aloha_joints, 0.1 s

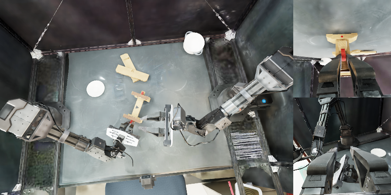R joints 31 -3 39 55 -54 -31, -108 -9 283, 17 98 3, 97 -17 -16, 26. L joints -31 23 18 52 67 57, -63 52 71, 65 -33 -69, 45 89 -1, 8. Camera -222 -22 923, 31 -2 -95, -10 -99 -2
[-0.539, 0.398, 0.318, 0.912, 1.162, 0.995, 0.13, 0.545, -0.048, 0.682, 0.956, -0.941, -0.547, 0.41]

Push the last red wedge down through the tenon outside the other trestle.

[-0.596, 0.467, 0.349, 1.077, 1.223, 0.855, 0.00, 0.545, -0.048, 0.682, 0.956, -0.941, -0.547, 0.42]
